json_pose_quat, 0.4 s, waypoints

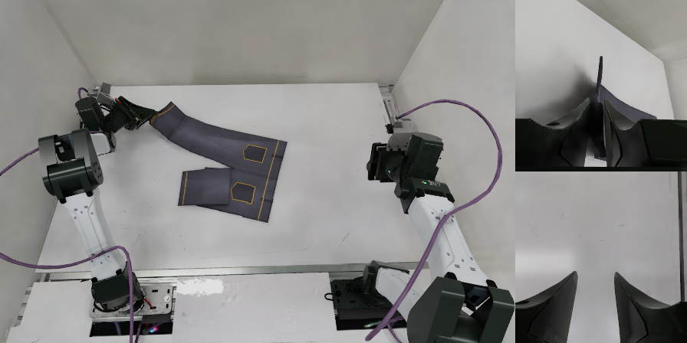R 312 -348 157, 81 2 -59, 2 -100 -1, 39. L 586 337 79, 83 -52 -21, -16 -57 80, 11. Camera -107 2 856, 50 -3 -87, -3 -100 1
{"right": {"position": [0.312, -0.348, 0.157], "rotation": [0.006, -0.891, -0.006, -0.454], "gripper": 0.039}, "left": {"position": [0.586, 0.337, 0.079], "rotation": [0.435, 0.760, 0.158, 0.456], "gripper": 0.011}}

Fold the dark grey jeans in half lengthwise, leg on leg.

{"right": {"rotation": [0.006, -0.891, -0.006, -0.455]}, "left": {"position": [0.582, 0.332, 0.056], "rotation": [0.452, 0.761, 0.159, 0.437], "gripper": 0.000}}
